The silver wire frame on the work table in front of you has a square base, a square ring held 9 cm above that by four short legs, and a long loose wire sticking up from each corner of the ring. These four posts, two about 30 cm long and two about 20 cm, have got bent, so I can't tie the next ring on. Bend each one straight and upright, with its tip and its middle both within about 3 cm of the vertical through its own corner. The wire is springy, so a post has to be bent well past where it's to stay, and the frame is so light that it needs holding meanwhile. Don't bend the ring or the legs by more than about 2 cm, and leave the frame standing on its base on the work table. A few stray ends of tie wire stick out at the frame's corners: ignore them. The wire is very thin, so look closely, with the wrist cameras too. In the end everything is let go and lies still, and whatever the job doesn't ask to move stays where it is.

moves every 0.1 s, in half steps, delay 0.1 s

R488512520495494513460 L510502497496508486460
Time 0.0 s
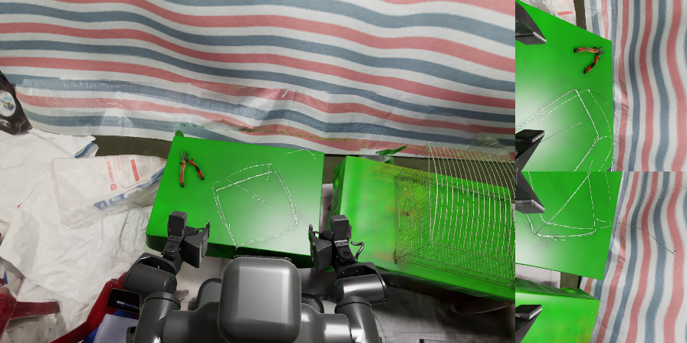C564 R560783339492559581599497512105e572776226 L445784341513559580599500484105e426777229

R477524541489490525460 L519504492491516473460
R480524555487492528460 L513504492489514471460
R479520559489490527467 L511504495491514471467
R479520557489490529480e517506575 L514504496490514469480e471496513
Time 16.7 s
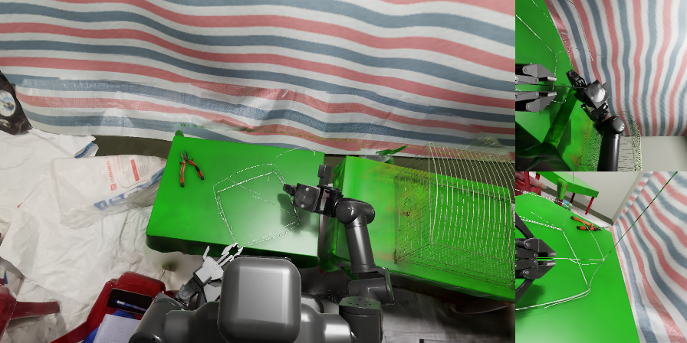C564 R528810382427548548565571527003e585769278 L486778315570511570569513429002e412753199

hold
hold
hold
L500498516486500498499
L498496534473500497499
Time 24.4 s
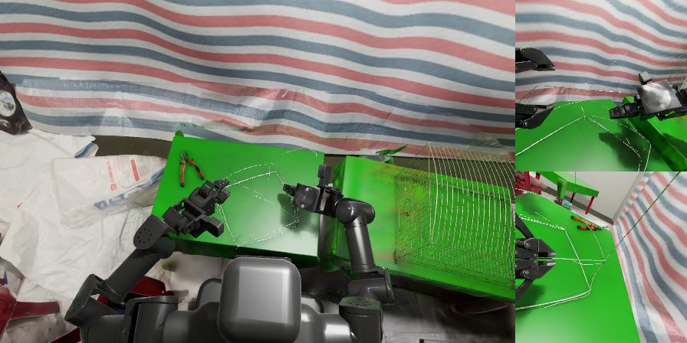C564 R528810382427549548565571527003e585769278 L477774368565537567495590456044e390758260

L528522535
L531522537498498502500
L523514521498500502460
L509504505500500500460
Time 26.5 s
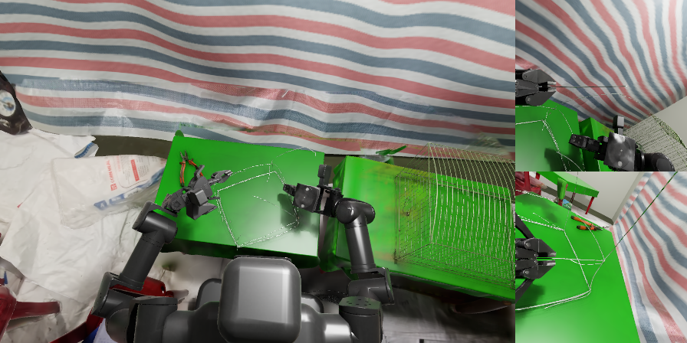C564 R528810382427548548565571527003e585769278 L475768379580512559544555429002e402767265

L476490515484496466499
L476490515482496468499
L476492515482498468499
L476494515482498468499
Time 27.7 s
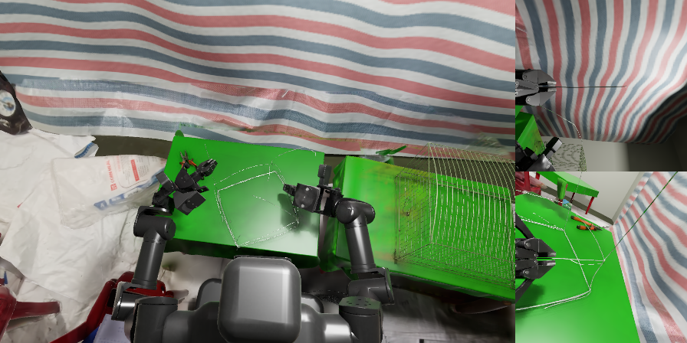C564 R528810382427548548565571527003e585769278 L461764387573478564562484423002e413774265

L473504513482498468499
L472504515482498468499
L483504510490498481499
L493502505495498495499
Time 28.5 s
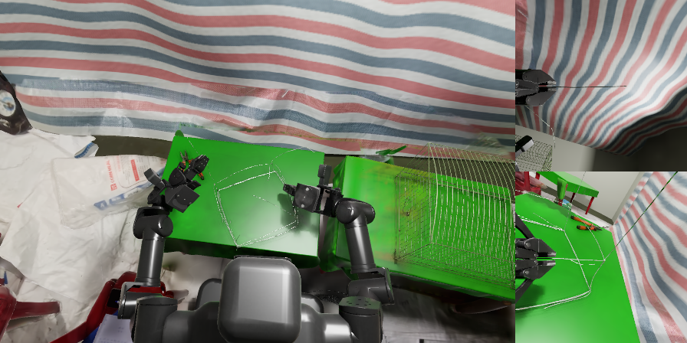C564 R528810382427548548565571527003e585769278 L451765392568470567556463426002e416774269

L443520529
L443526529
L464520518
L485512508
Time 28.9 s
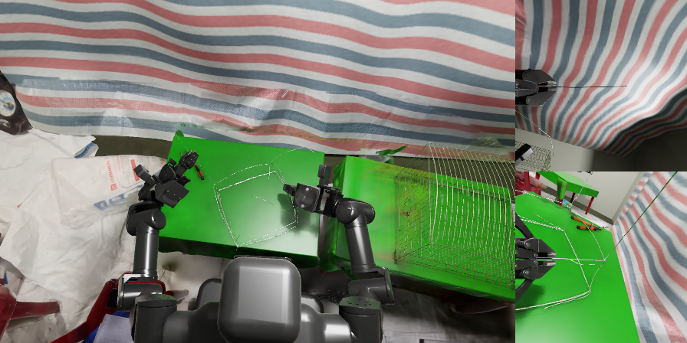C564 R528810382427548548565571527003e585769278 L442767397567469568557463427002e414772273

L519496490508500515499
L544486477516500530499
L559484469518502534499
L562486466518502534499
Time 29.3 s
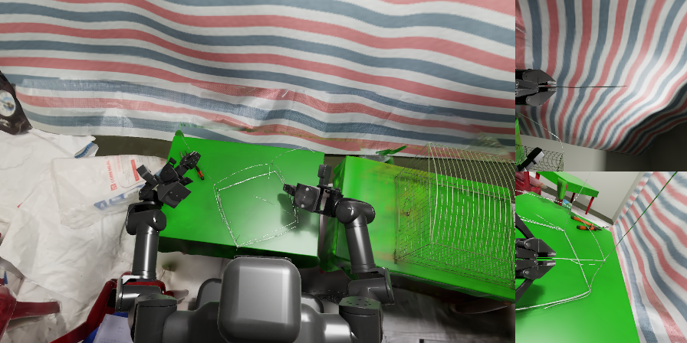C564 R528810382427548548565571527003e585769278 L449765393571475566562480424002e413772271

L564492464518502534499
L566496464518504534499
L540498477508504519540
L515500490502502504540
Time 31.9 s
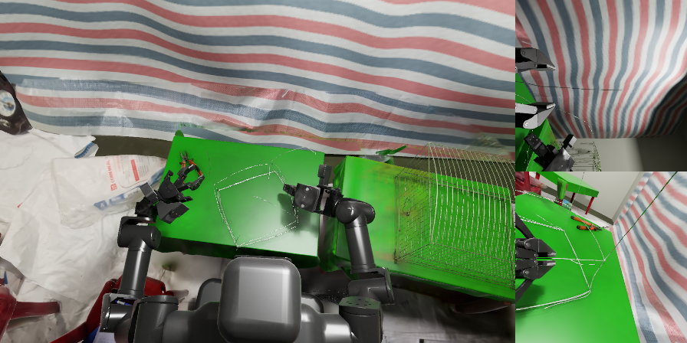C564 R528810382427548548565571527003e585769278 L449766378577483562563501422044e406771257

hold
hold
R500500500500500500540 L503514490486492498500
R500500500500500500540 L508528481473484497500
R500500500500500500533 L515534470469484496500
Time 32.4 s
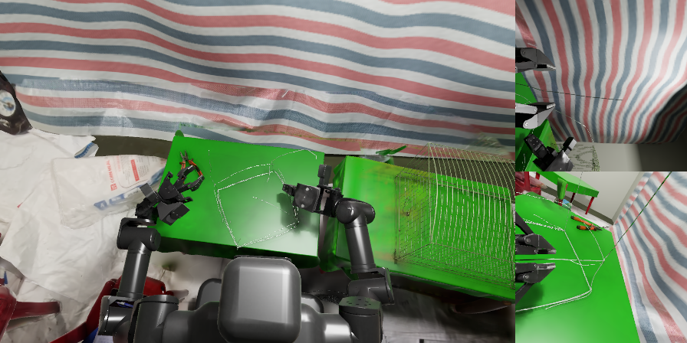C564 R528810382427548548565571527031e585769278 L449770377572489568568493427044e405771253

R500500500500500500514 L515530470471486495500
R521482487504502502500 L511526475475488495500
R542464477508504503500 L510522479477488497500
R553458476508506503500 L508520481479490496500
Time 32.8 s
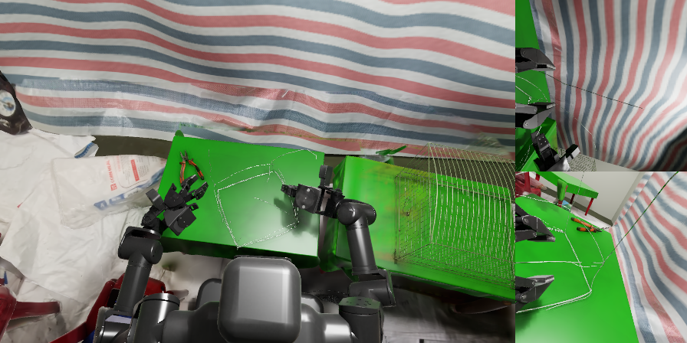C564 R532807379427546550564571529044e586770274 L451776372564501577575477438044e404770244

R535460492519510508500 L511524477477488495500
R519458506529514511500 L511530475471484495500
R511464507532516512500 L515532472469484496500
R507464509532516514500 L513528474471484495500
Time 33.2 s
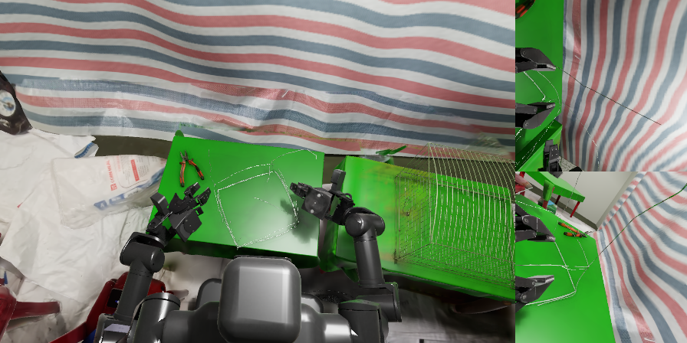C564 R537798380429531564563569536044e588772265 L452782368556515582580463452044e405770238

R507464509530516515500 L513530472471484493500
R507462509530516515500 L513530472471484493500
R507462511532516514500 L513530474471484493500
R507462511532516514500 L513530474471484495500
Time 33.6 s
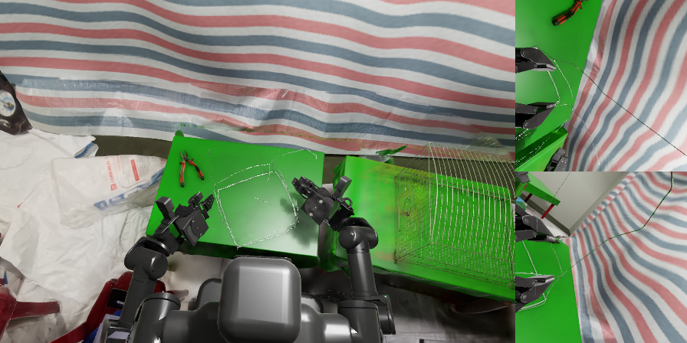C564 R538789383435507576560566545044e583776258 L455790362546531583583451472044e409772234

R509464511530518515500 L511530475471484495500
R509464511530518515500e475508493 L513530474471484493500
R510464513532516514500e480506502 L511532475471484493500e542518499
R503468512530514513500 L511530475471484493500
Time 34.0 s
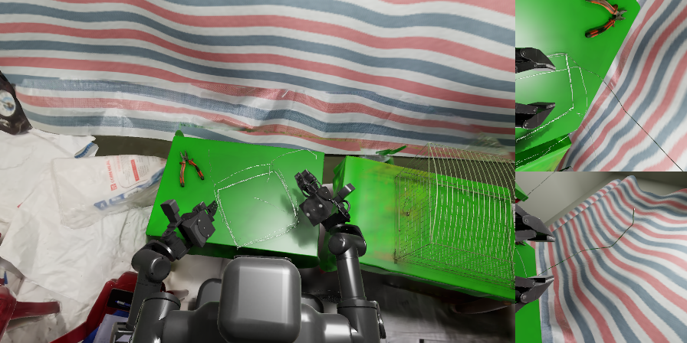C564 R541781385446483582560560553044e576778255 L457797356538548579583444495044e415775233

R499482508517508508500 L507514487483490496500
R499480508515508508500 L507510491486492498500
R505472509521510508500e498498520 L505518487482490498500e503502506
R503472510519510510500e503496524 L509518487483490496500e497500504
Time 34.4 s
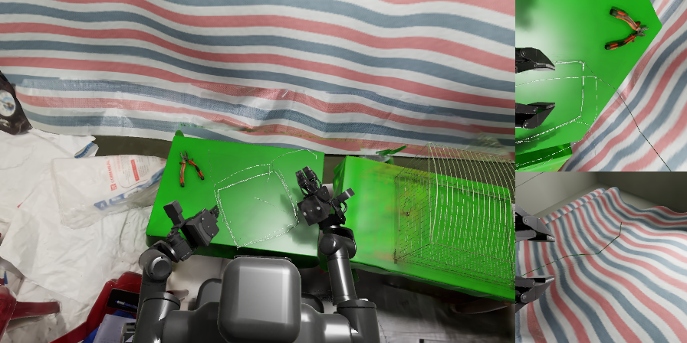C564 R542776387454467582560556556044e572779257 L458801353533558574581442510044e420777233

R497488506510504503500 L505512491490494499500
R497488504508504503500 L507510491492496499500
R501484506511504505500 L507510491490496497500
R501484506511504505500e509494521 L509510491490496497500e490498503
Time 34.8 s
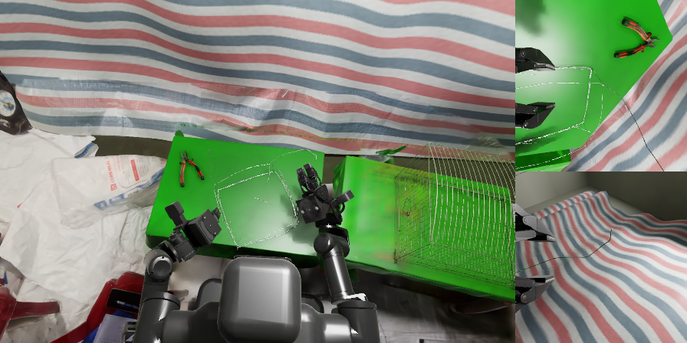C564 R542774388457460581561554559044e572779261 L459804351530564571580442518044e420777234

R505486507511506505500e515492522 L505510493492496497500e484496504
R498488504510504501500 L505512491492496499500
R497488504510502503500 L505514491490496499500
R498488504508502503500 L507510493492496499500
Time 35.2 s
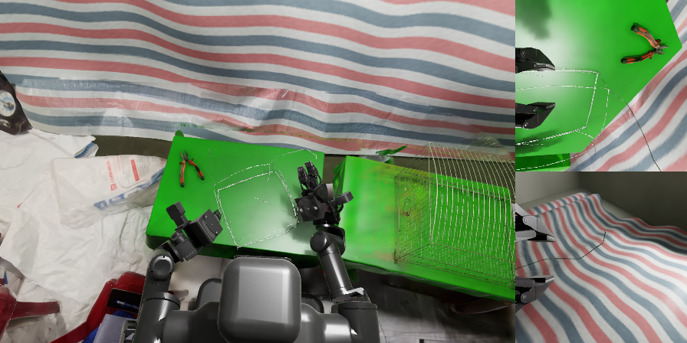C564 R542771389461453579561551560044e572778264 L459806350528568568578443524044e419776234

R500492504e507496511 L504504498e488496501
R502494502e513496509 Le484494502
hold
hold
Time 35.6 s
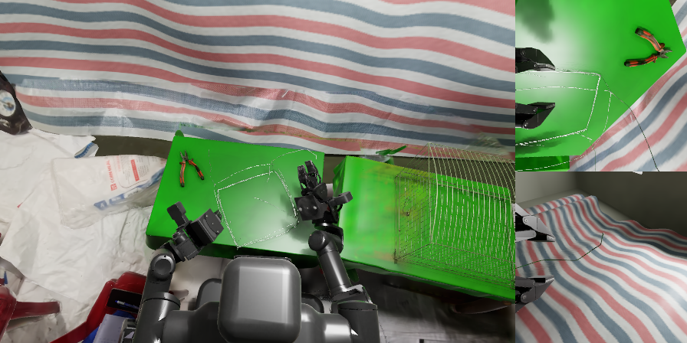C564 R542771389462451579561550561044e572777265 L460806350528569567578443526044e418776235

R502496502
R502496502
hold
hold
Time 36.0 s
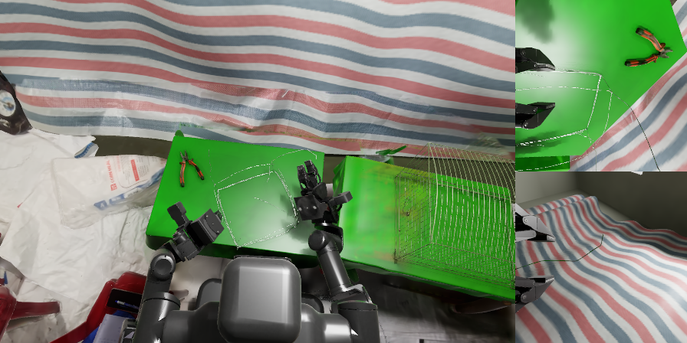C564 R543770389462451579562550561044e572777267 L460806349528569567578443526044e419777236

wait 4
R489486525 L509518521502502498500
R480472549502502498500 L519538542
R478468549 L519540542
R477470545e500482548 L521536538
R477474545500500498500e504480548 L517536540e500504536
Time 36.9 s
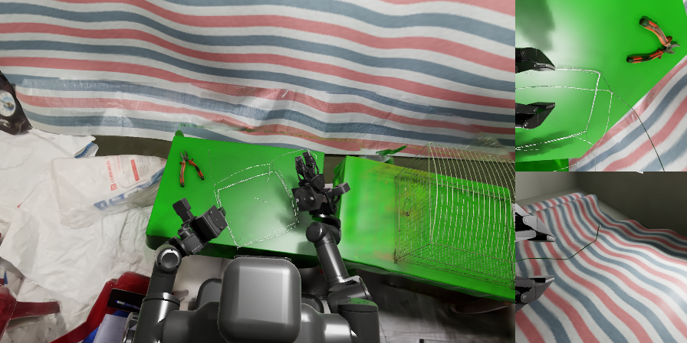C564 R540765398464451579563550560044e570775273 L463814357529568567578442525044e420778241

R481480526502498496460 L511522525500500500460e495500525
R493492509502500498460 L503508508500500500460
R498502500500500500468 L502500502502500500468
R498502500500500500488 L500500502502500500487
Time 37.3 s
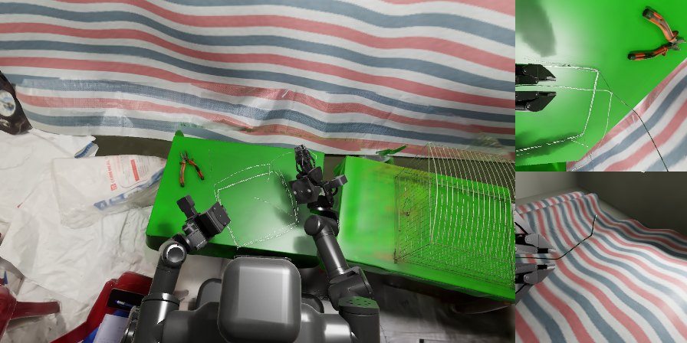C564 R538763402463451579563549560001e571773278 L465816360529568567578442525004e420778244

hold
hold
hold
R489498507487496490500
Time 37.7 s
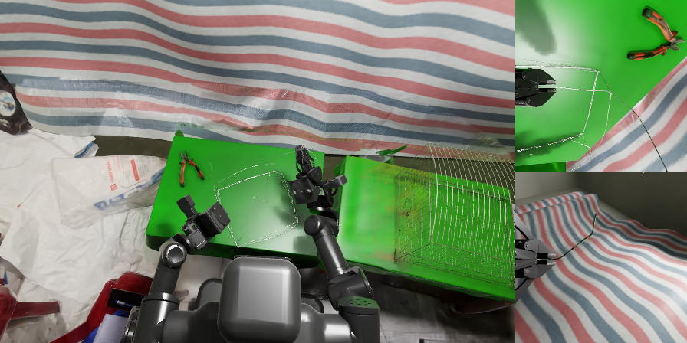C564 R538763402463451579563549560001e573773278 L465817360529568568578442525004e420778244

R480494515475494479500
R473490509475492473500
R468492506475490475500
R467492508473490475500 Le484496504
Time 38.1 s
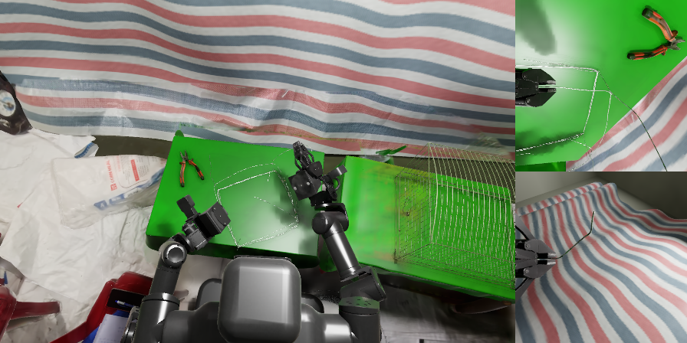C564 R534761406454473584569549553001e582770278 L465817360529568568578442525004e420778244

R469492512473492475500 Le482494504
R467494512473492475500
R467496512473492475500
R467496512473492473500
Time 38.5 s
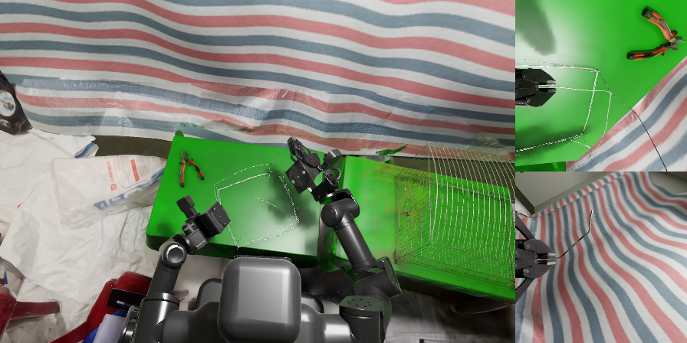C564 R529760409448499585575547546001e590764282 L465817360529568568578442524004e419778244

R469498512473494473500
R469498512473494475500
R469500512471494475500
R471502513471494475500
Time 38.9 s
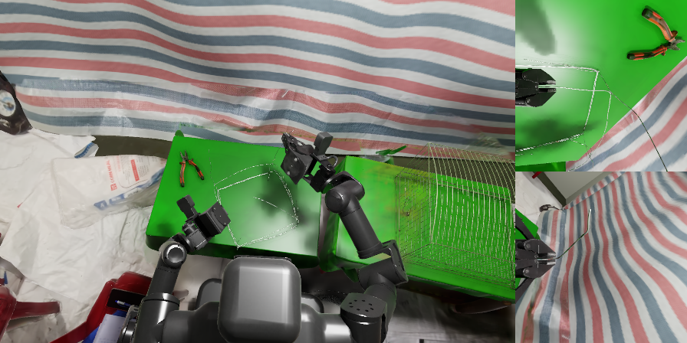C564 R523760412448526581582542539001e591756292 L465817360529568568578442525004e418778245

R472502515473496475500
R470502516473496475500
R469504514471496475500
R471504513471498475500
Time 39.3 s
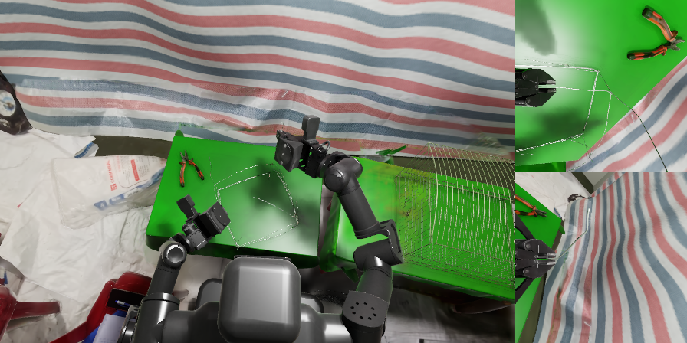C564 R518761415453551572588535533001e585746305 L465817360529568568578442525004e418777245

R471504513471498475500 Le490496503
R483502508482498486500 Le490496503
R492498503495498495500
R481502522500500496500
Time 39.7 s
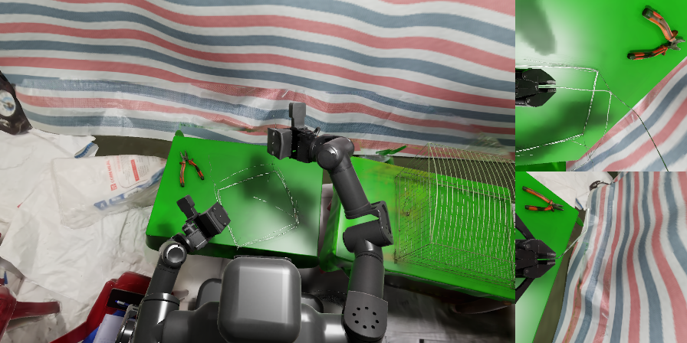C564 R515761416459564564591529529001e576735314 L465817360529568568578442524004e417777245

R463504545499502492500
R454508554501504490500
R456512554501504488500
R458518549501502488500
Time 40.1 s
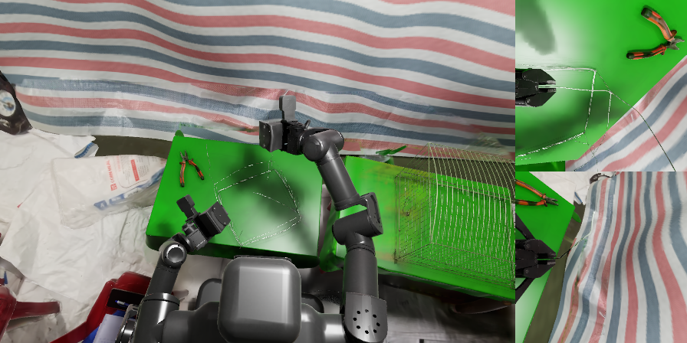C564 R507764426464567565593523527001e565729319 L465816361529567568578442524004e417777245

R459520545503500488500
R457512509510494481500
R453504475517490474500e502518496
R456498453524486479500
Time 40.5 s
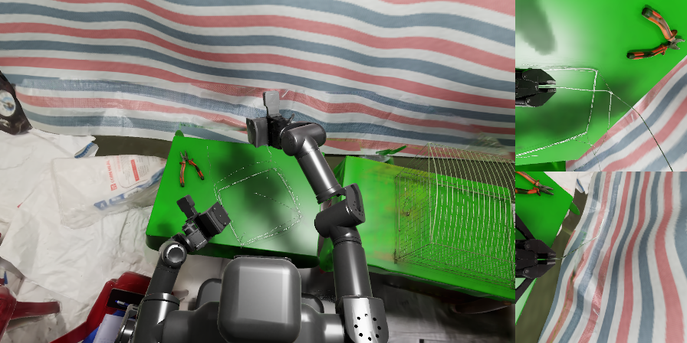C564 R499765430471566569595509531001e557725320 L465817360529568568578442525004e417777245

R465500440526482485500
R476504430529482492500
R483502427530484498500
R495504426529484505500
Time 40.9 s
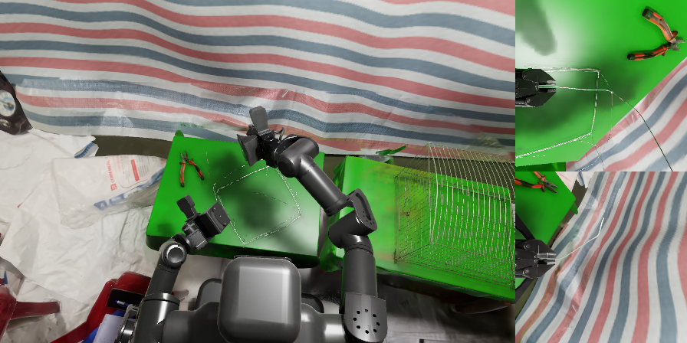C564 R495763419468552580591494540001e570736315 L465817360529568568578442525004e417777245

R505504425529484507500
R518506427527486511500
R524508429526486517500
R535510435523488521500
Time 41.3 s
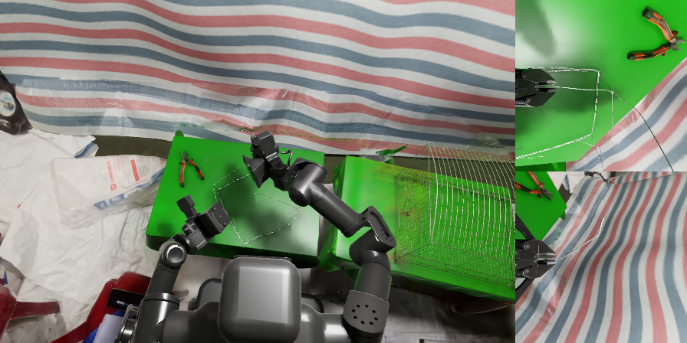C564 R498760406457529586588492547001e586746304 L465817360529568568578442525004e417777245

R543512440519490524500
R528516462510494513500
R510516483
R514498514487500510500
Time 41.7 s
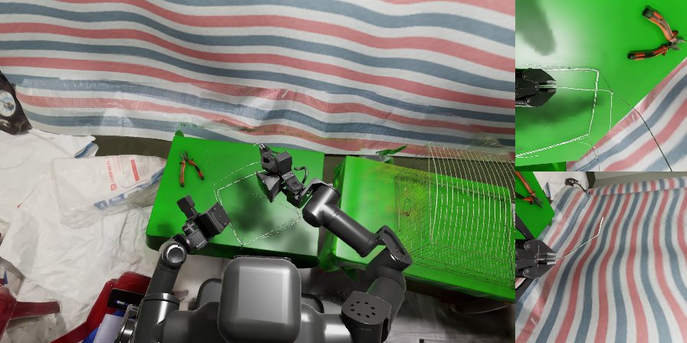C564 R504761399452517586587496550001e595751295 L465817360529568567578442525004e417777245

R529488537476504519500
R538480550478506521500
R531480543482506518500
R529486537486506514500
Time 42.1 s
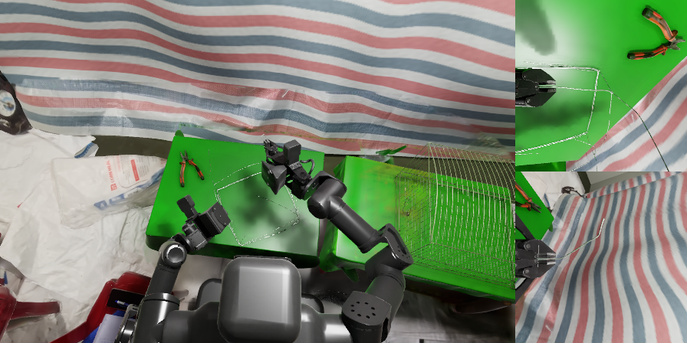C564 R509761406451525583587516547001e594750296 L465817360529568568578442524004e417777245

R517488522493504509500
R514490518495502507500
R514492518493502507500
R516492518493502507500e490504503
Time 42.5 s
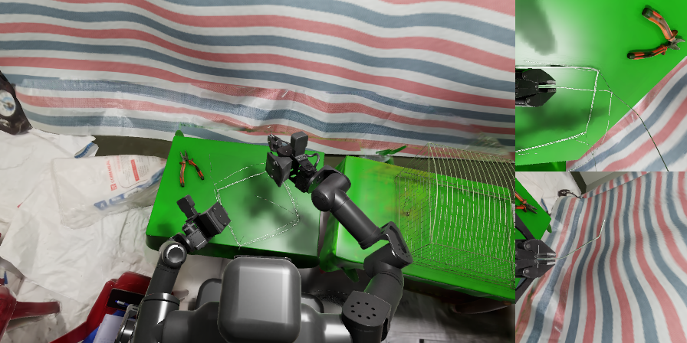C564 R512760410451527583587523544001e593749298 L465816360529568568578442524004e417777245

R514492516495502507500e490504503
R514492514495504507500
R512494513495504505500
R510494513497502504500
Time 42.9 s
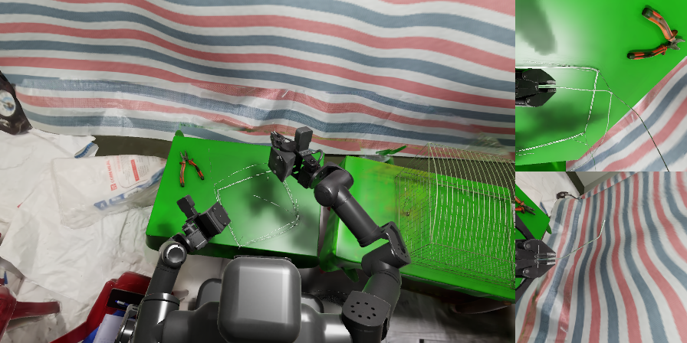C564 R514760412451530582586528542001e592749298 L465816360529568568578442524004e417777245

R510494513497502506500
R507492509
R503492506500500502540
R500492504500500502540
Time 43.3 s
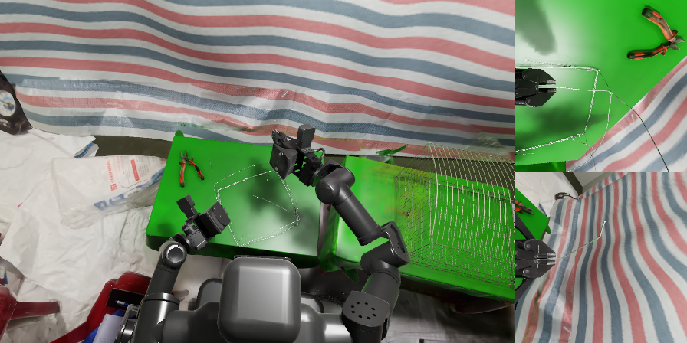C564 R515760414451530582586531541010e592749299 L465816360529568568578442524004e417777245

R500494502500500500534
R500496500500500500515
R500496500500500500506
hold
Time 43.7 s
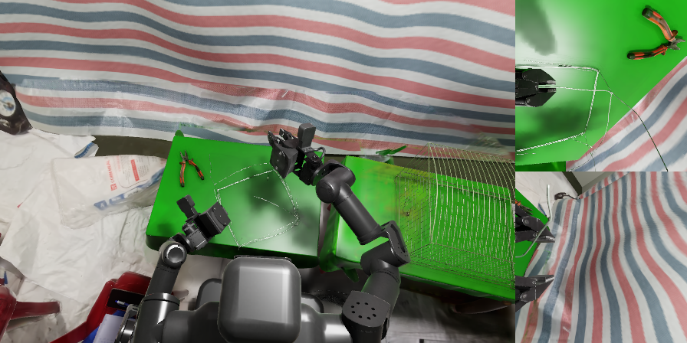C564 R516759414451530582586531540044e592749299 L465817360529568568578442524004e417777245

hold
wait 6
R503500492515502508500
R506500483530506517500
R509522471530506517500
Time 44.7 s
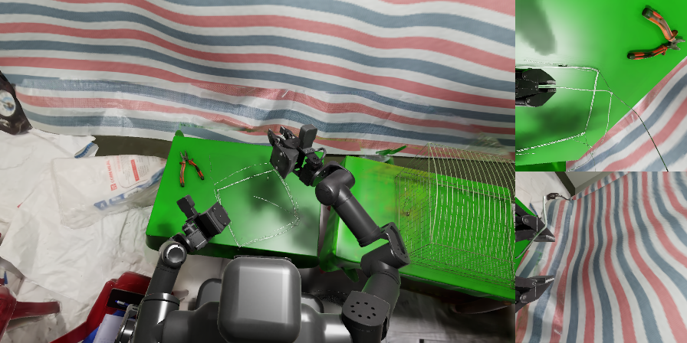C564 R516756414451516586585531542044e592752296 L465817360529568568578442524004e417777245

R506528469528506517500
R503522471530506517500
R501524472530506517500
R503528471528506517500
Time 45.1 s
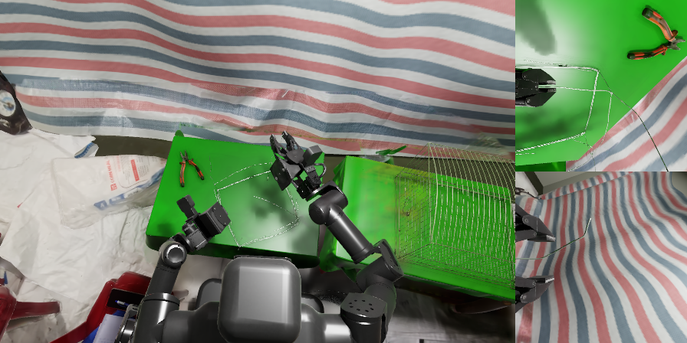C564 R518756409455488589583530546044e588762287 L465817360529568568578442524004e417777245

R505526473528506519500
R502524484515504510460
R502522496500502502460
R502506500500500500467
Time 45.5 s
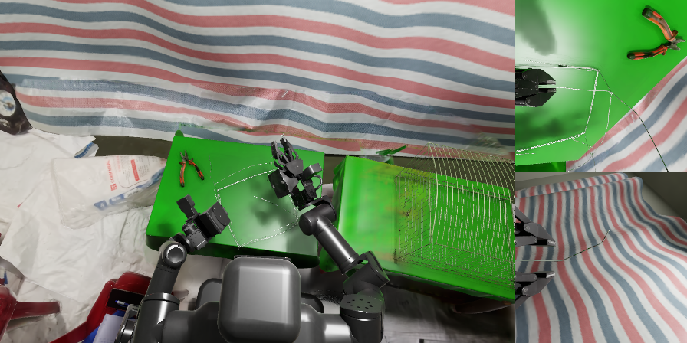C564 R518759406459474587582531548013e581767284 L465817360529568568578442524004e417777245

R502502500500500500487
hold
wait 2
R480500516489500489499
R460498535479500478499
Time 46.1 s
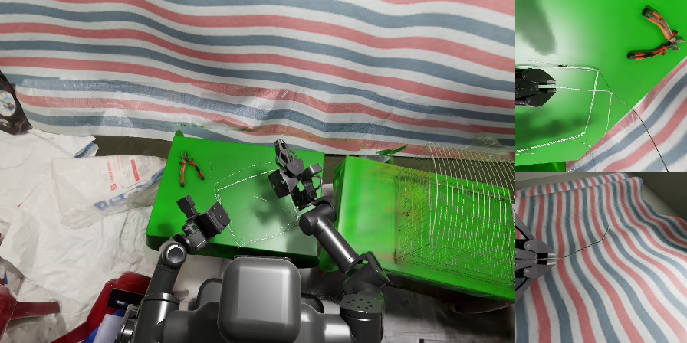C564 R518759407459477588583531547001e581766286 L465817360529568568578442525004e417777245

R447500543477498473499
R444502541476496471499e488470548
R442508541476496471499e478468551
R447512543475498473499
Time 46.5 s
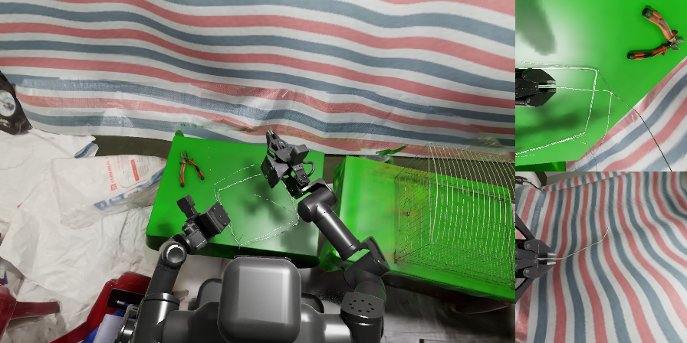C564 R508759416456502590588521543001e580759295 L465817360529568568578442524004e417777245

R449518542475498473499
R446520541477498473499
R448526540477498473499
R448530538475498473499
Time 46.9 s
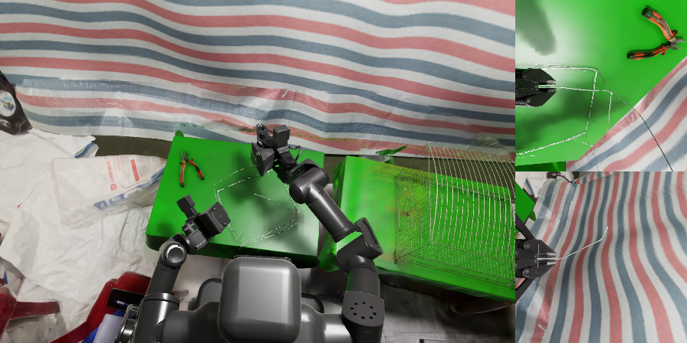C564 R499764425459526587591512540001e571750306 L465817360529568568578442524004e417777245

R452532538475498473499
R454534538477498473499
R489522542475504493499
R524510546473510511499
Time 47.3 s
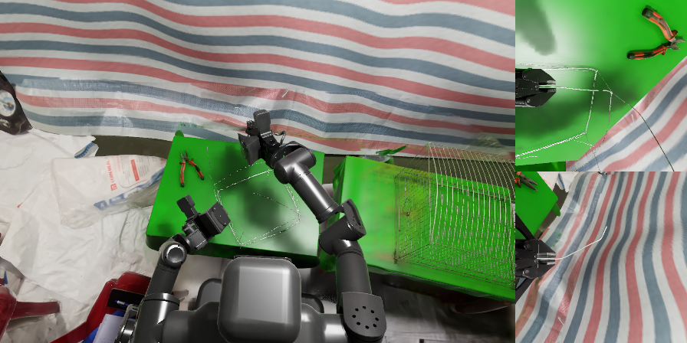C564 R491771432463547580592506538001e559738315 L465817360529568568578442525004e417777245

R552500544479514523499
R563494537485516526499
R569492524494516531499e540500501
R574488513498514532499e559522491
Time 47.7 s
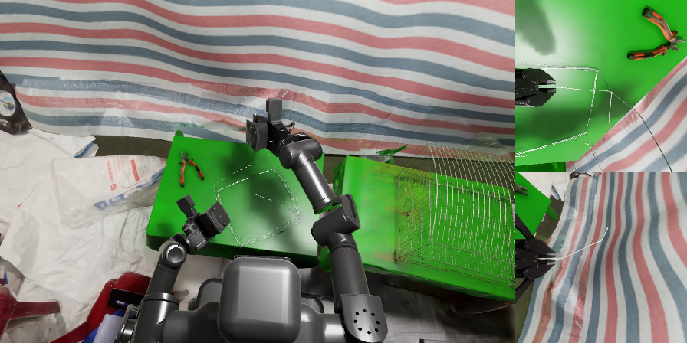C564 R501769439460548578591531527001e557734317 L465817360529568568578442525004e417777245

R577492501505512528499
R568490492510512533499
R566492482514512533499
R567494474514510531499
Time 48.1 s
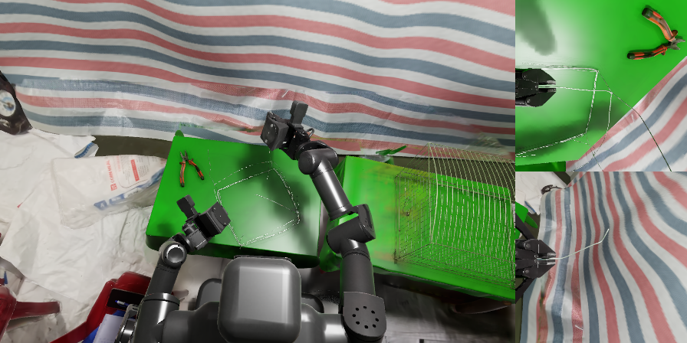C564 R514766438457534584584549523001e569743312 L465817360529568568578442524004e417777245

R567498468515510528499
R566500466517510528499
R540506479510506517499
R517510492503504506499
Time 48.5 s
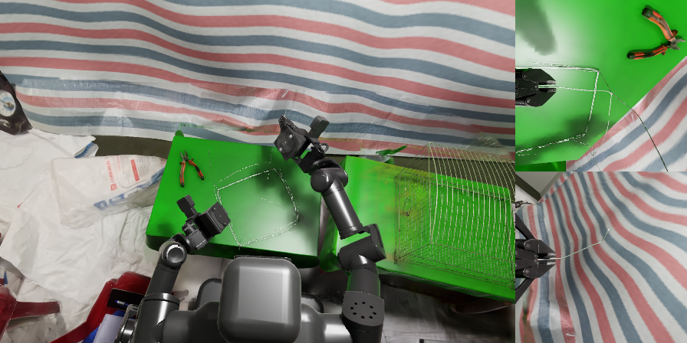C564 R525766432458517589576561524001e577753302 L465817360529568568578442524004e417777245

R489486475515500494499
R474474453529498487499e524524467
R467478440532498484499e528528460
R464486436532496482499
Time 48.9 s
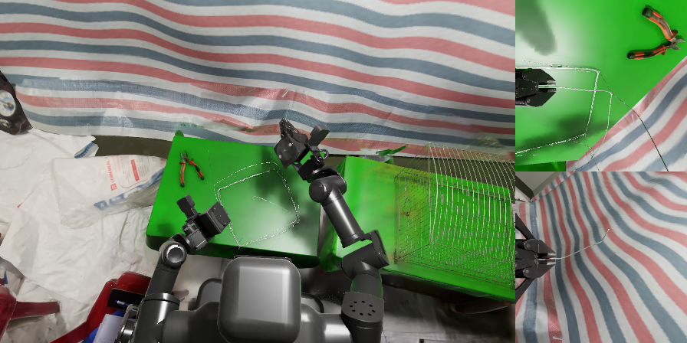C564 R522760425459505591580550533001e580758297 L465816360529568568578442524004e417777245

R462494432530496482499
R462500434528496483499
R473506457517496490499
R488508481504498498540
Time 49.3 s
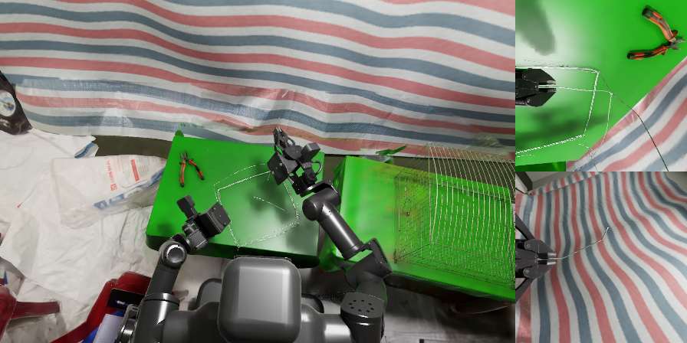C564 R516758415458492590584534542001e583762291 L465817360529568567578442525004e417777245

R495504495500500500540
R496504498500500500534
R496504498500498498515
R496504498500498498506
